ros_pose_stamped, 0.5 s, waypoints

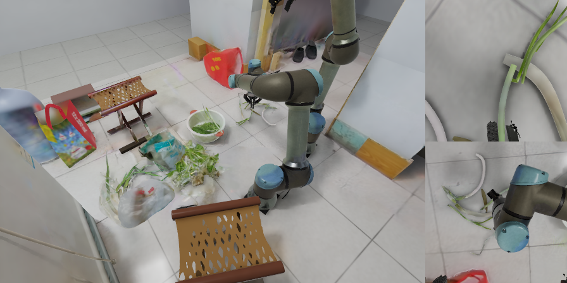R 360 -246 698, 20 -7 -98, 31 95 0, 87. L 414 -248 107, -8 -3 -100, 91 40 -9, 8. Camera -152 790 1014, 45 -49 -74, -74 -67 0
right_pose: {position: {x: 0.3602, y: -0.2456, z: 0.6983}, orientation: {x: 0.155, y: 0.982, z: -0.018, w: 0.105}}
right_gripper: {position: 0.0871}
left_pose: {position: {x: 0.4144, y: -0.2483, z: 0.1072}, orientation: {x: -0.546, y: -0.837, z: 0.036, w: 0.025}}
left_gripper: {position: 0.0082}

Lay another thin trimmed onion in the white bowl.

right_pose: {position: {x: 0.3602, y: -0.2455, z: 0.6984}, orientation: {x: 0.155, y: 0.982, z: -0.018, w: 0.105}}
left_pose: {position: {x: 0.4099, y: -0.2454, z: 0.0296}, orientation: {x: -0.581, y: -0.814, z: 0.002, w: 0.002}}
left_gripper: {position: 0.0257}
